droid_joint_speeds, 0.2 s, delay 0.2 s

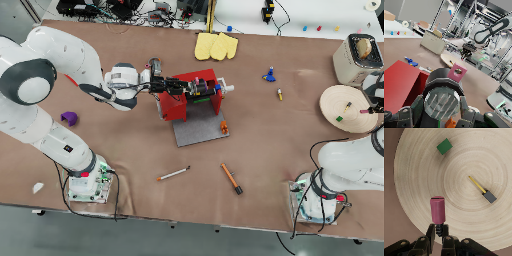R joints -19 5 -17 -141 -19 149 -119, 393 -833 111, -5 -21 -98, 98 19 -9, 12. L joints -28 -3 -8 -152 -126 123 127, 350 90 242, 17 -96 -22, -84 -26 48, 54. Camera -283 28 1110, 44 3 -90, 9 -100 1

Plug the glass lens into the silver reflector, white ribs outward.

[0.00, 0.00, 0.00, 0.00, 0.00, 0.00, 0.00, 1.00, 0.00, -0.01, 0.01, -0.01, 0.01, -0.01, -0.01, 0.83]
